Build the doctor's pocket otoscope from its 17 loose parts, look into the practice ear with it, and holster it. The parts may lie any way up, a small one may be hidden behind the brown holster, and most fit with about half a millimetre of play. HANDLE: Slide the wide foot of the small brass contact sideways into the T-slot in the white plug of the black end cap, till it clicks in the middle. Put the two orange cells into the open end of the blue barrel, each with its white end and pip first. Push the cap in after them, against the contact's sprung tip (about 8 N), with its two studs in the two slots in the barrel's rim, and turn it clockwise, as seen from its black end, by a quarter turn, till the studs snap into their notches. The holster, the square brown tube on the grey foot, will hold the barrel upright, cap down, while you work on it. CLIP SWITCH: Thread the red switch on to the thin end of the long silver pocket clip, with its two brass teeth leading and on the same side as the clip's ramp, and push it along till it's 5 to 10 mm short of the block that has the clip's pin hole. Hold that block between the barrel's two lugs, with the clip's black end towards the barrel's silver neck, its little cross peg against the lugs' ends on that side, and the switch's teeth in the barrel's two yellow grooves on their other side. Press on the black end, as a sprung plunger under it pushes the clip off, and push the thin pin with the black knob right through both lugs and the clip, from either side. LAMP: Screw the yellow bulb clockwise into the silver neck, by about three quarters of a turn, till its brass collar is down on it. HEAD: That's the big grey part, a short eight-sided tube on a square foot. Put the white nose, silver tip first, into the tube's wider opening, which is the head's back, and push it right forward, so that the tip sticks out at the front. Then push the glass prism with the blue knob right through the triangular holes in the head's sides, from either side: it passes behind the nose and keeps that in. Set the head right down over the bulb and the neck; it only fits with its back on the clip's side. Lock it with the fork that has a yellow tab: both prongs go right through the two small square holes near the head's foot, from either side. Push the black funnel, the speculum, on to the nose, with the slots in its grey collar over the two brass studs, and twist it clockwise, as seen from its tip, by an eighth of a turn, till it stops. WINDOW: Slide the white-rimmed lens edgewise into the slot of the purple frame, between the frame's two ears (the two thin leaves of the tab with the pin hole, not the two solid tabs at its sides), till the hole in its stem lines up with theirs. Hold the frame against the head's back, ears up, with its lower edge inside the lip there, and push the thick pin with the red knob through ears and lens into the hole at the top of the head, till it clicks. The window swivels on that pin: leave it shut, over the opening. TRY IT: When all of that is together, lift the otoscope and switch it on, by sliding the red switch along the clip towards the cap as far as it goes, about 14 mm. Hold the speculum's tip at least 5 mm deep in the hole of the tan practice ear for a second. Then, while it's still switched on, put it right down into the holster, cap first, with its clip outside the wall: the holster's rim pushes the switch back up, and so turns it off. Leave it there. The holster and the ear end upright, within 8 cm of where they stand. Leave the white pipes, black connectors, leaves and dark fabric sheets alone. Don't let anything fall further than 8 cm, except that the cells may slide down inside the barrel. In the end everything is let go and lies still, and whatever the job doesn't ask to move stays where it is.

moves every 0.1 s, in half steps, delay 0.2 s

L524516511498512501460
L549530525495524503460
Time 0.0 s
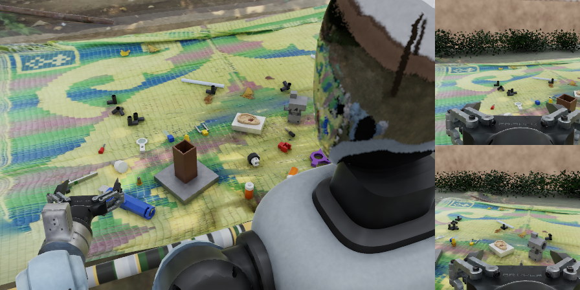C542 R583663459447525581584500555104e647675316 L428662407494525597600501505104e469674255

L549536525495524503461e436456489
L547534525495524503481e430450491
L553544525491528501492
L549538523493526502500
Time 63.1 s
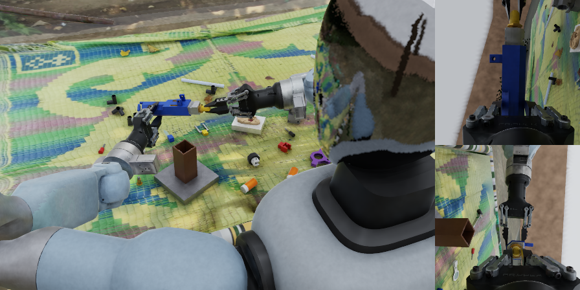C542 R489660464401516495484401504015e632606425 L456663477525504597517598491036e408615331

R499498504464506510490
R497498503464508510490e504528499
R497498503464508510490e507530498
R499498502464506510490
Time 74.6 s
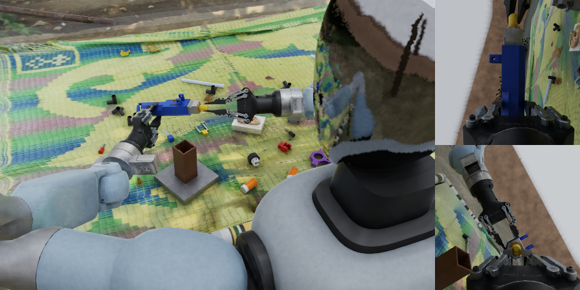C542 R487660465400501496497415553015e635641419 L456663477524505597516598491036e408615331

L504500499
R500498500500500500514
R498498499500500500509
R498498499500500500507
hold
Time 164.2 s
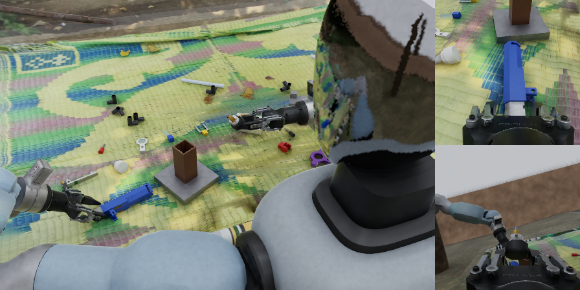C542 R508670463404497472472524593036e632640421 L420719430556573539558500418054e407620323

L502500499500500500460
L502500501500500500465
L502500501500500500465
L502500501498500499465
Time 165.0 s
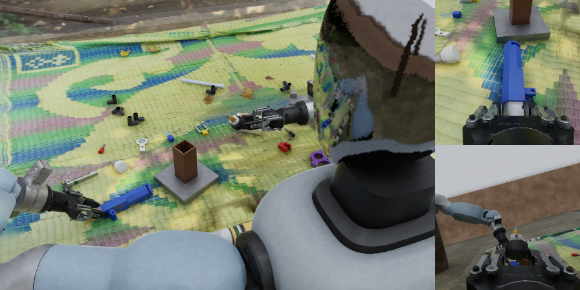C542 R508670463404497472472524593036e633640421 L420720430556573539558499419036e407620322

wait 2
R513524504512508489490 L507474498502502499490
R527548508522514477490 L514446496
R536550507526514477490 L520426502503504497490
R530544505526512477490 L529422509506506495490
R533540510527512479490 L541430510506508494490
R536532513529512482490 L548436508507508492490
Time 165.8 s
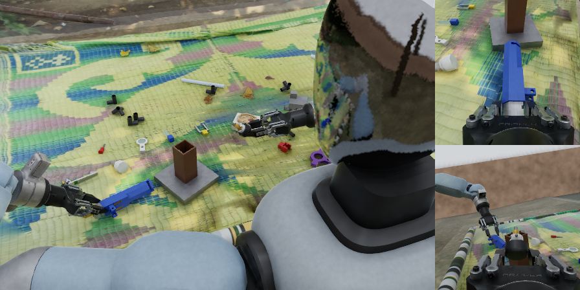C542 R514680466403515483485513598036e640635417 L423711428557573537556498418036e407618319

R539528516529512482490 L556438515507510492490
R538522520531510482490 L555440517506510494490
R537512522532510485490e537490469 L558442522506510494490e499506502
R539506524534510485490e535492467 L560444523505510491490e500508506
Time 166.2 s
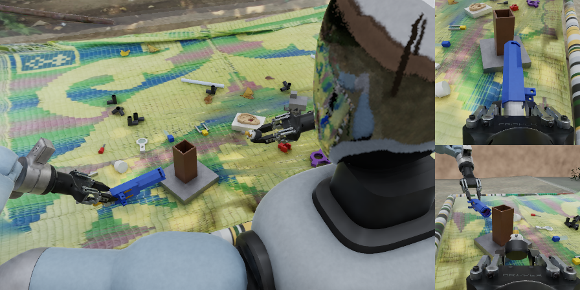C542 R522689470405532498495493600036e649630412 L431701429563569536552497414036e406616317

R540498525533508487490 L561450525505508491490
R539494524533508487490 L559454525504508493490
R537486528535508488490 L560450529506510495490
R534482525535506488490 L561450531506510495490
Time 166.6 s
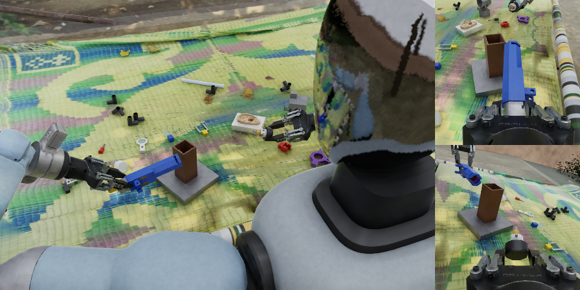C542 R531691477410542514500468595036e656627406 L443693433568566533546496412036e407616319

R533474523535504490490 L561452531504508495490
R531468522536504490490 L561454531504508495490
R528464519536504490490 L561454533504510495490
R524460516536502492490 L560456535504510495490e507508538
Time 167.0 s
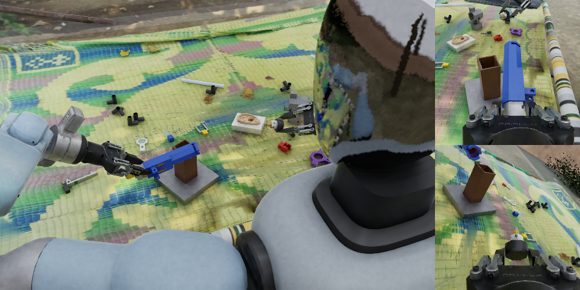C542 R539688483415544528501447585036e661623401 L453686437571564530542496409036e407615324

R519454512538500493490 L558458537504508495490e507510538
R518452510538498493490 L556460536504506495490
R511446504537496495490 L556464536502506494490
R510444501537496495490 L557462540503508497490
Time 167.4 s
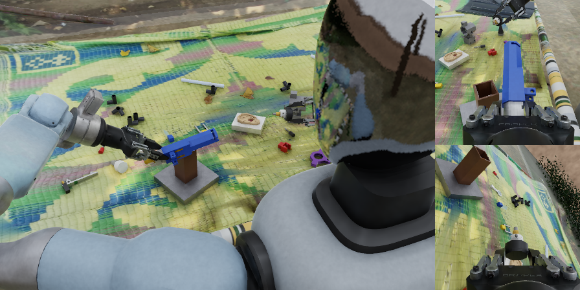C542 R545681488419539543498424565036e666620395 L466679444575561526535496407036e409616333

R504442493537494495490 L556462542503508497490
R501442490537494495490 L556462542503506497490
R497442482537492495490 L552466541503506497490
R492444477537490495490 L554466542503506497490
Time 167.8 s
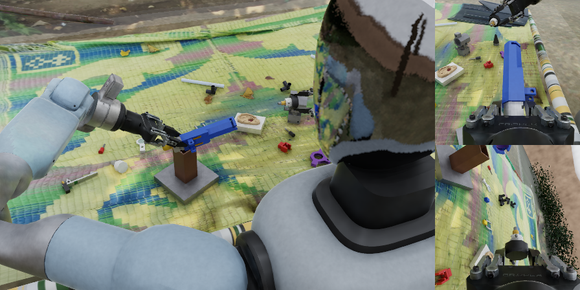C542 R548670488419530550492409541036e669617390 L478674451577560522530495405036e412616343

R486448471535490496490 L552468543501506496490
R484458470530490497490 L546470539501504496490e523508547
R487470475521492498490 L532474531e517508532
R483484480513494498490 L522480524503502497490
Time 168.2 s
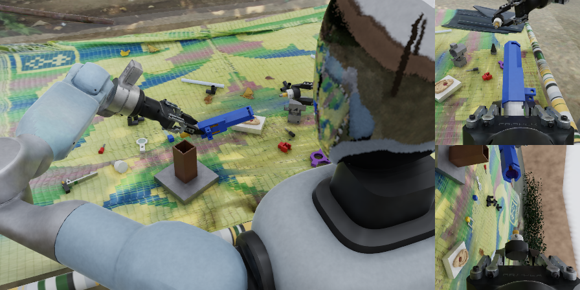C542 R548661485417521552487403518036e671616386 L487671458579559518526495404036e416615352

R477492480511494499490 L519486519
R475494480508496500490 L518486516
R480498483506496500490 L515486513501502498490
R482498484504496499490 L512484514
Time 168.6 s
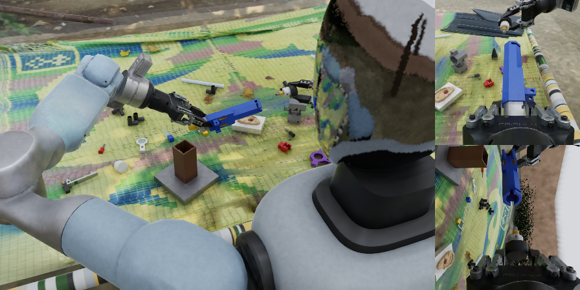C542 R544656481415515550485401504036e672615385 L493668463580558517525495403036e419617357

R485500489504498499490 L511484512
R485500487504498499490 L511484512
R485500487504496499490 L511484512
R485498487504496499490e500512500 L511482512502502499490
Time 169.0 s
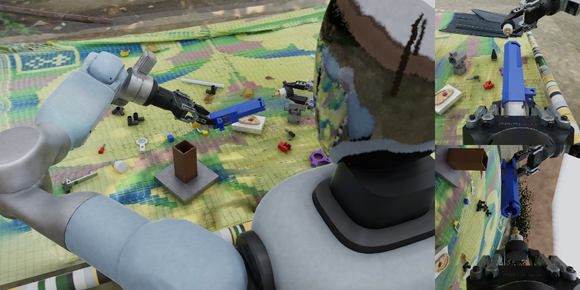C542 R541656479414514550484401500036e671616385 L495668464580558516524494403036e420616360

R492500493e500512500 L508482509
R495502496 L505484506
L501486502
L501488502
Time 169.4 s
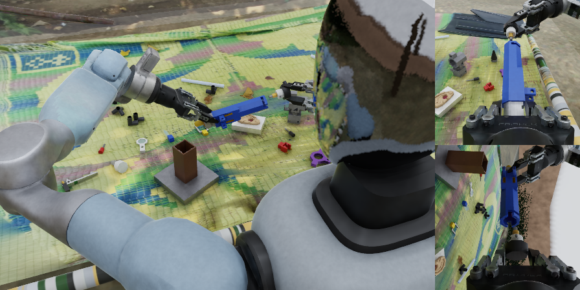C542 R539655477414513549484401497036e671617385 L497668466580558516523494403036e421616362

L501488502
L501486502
L501486502
L503488503
L503488503
L503486503
L501486502
L501488502
L503488503
L503486503
L501486502
L501488502
L503488503
L503488503
L501488502
L501488502
L503488503
L503488503
L501488502
L501488502
L503488503
R497510495501502498490 L503488503
R494520492 L501488502
R493518489499500498490 L501488502
R490510493 L503488503
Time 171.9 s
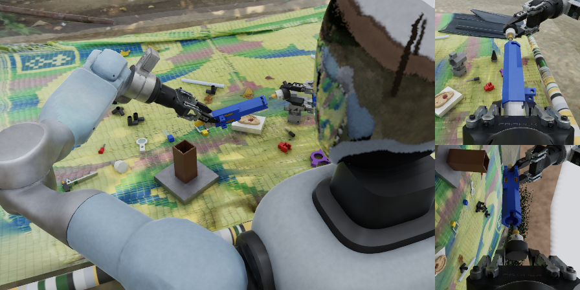C542 R539656477414513549483402497036e671618386 L496668466580558516523494403036e421616362

R485502493 L503488503
R481502492 L501488502
R489502495 L501488502
R491502495 L503488503
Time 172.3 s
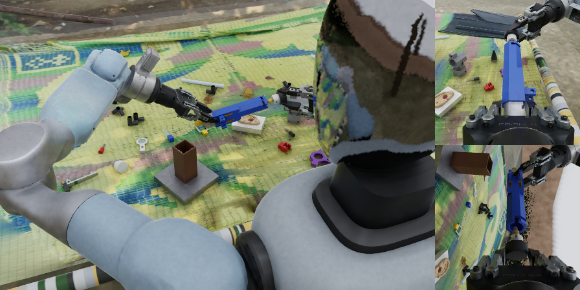C542 R537658476414514550482402497036e670618387 L496668466580558516523494403036e421616362

R489504495 L503488503
R483504493 L501488502
R485506493 L501488502
R493504496 L503488503
